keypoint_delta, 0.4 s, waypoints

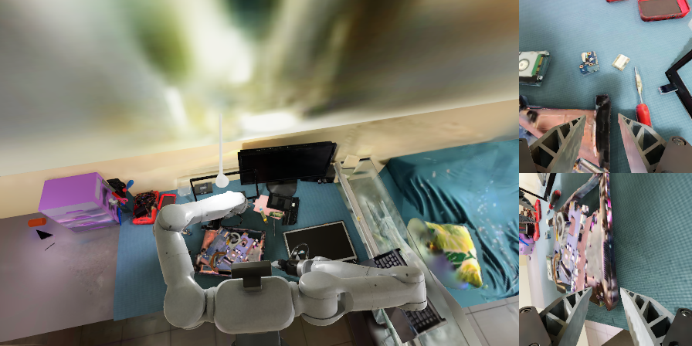R 70 1282 294, -71 66 23, 65 75 -14, 29. L -245 1286 502, -57 82 -7, 4 11 99, 34. Camera 1352, 0 85 52, 100 0 0

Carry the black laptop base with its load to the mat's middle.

done
